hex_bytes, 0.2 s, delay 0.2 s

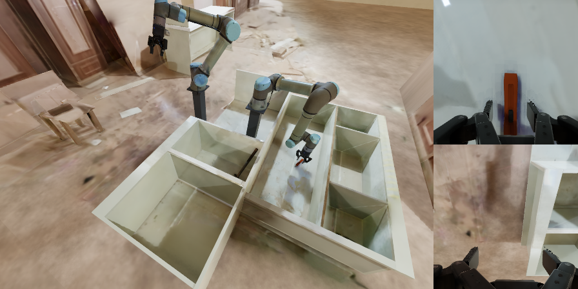R -409 474 1233, -22 87 -43, 87 -2 -49, 87. L 771 1282 936, 0 100 0, 63 0 -78, 50. Camera 1354, 0 75 66, 100 0 0

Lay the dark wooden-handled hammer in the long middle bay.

8008008008008008000007DA7E45328008008006D0
